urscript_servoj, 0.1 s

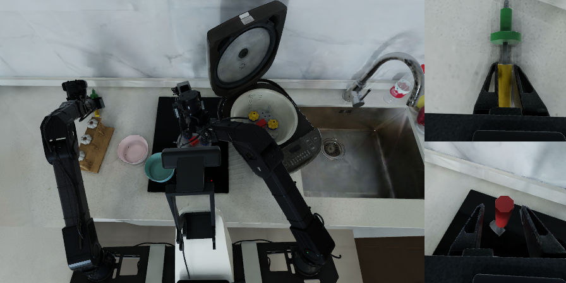R joints 45 133 -106 -17 -29 0, 519 52 360, 84 26 -47, 30 -95 0, 49. L joints 13 137 -113 10 -1 -4, 589 457 229, 59 15 -80, 25 -97 0, 17. Camera 20 -43 1116, 39 0 -92, -3 -100 -1
servoj([0.7876, 2.3269, -1.8566, -0.3000, -0.5044, -0.0010]) # right
rq_move(132) # right
servoj([0.2261, 2.3974, -1.9647, 0.1691, -0.0200, -0.0772]) # left
rq_move(213) # left

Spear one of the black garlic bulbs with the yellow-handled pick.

servoj([0.8245, 2.2346, -1.7034, -0.3636, -0.5296, 0.0193]) # right
rq_move(130) # right
servoj([0.2278, 2.3455, -2.0192, 0.2627, -0.0288, -0.0769]) # left
rq_move(255) # left
